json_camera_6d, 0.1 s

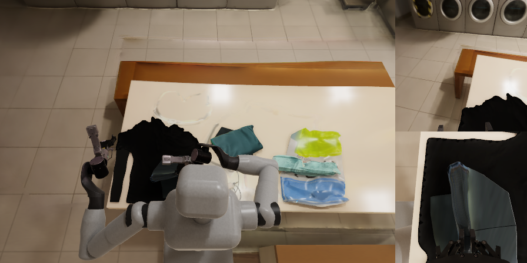R -111 219 1279, -51 41 75, -1 -88 47, 9. L -484 39 1239, -23 -47 85, 96 -23 13, 71. Camera 1406, 1 -47 -88
{"right": {"position": [-0.111, 0.219, 1.279], "rotation": [-0.857, -0.233, -0.459, -0.012, -0.883, 0.469], "gripper": 0.009}, "left": {"position": [-0.484, 0.039, 1.239], "rotation": [-0.133, -0.849, -0.511, 0.964, -0.232, 0.133], "gripper": 0.071}}

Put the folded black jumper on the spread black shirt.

{"right": {"position": [-0.112, 0.247, 1.286], "rotation": [-0.856, -0.240, -0.458, -0.009, -0.878, 0.478], "gripper": 0.000}, "left": {"position": [-0.484, 0.039, 1.240], "rotation": [-0.131, -0.850, -0.511, 0.964, -0.230, 0.135], "gripper": 0.071}}
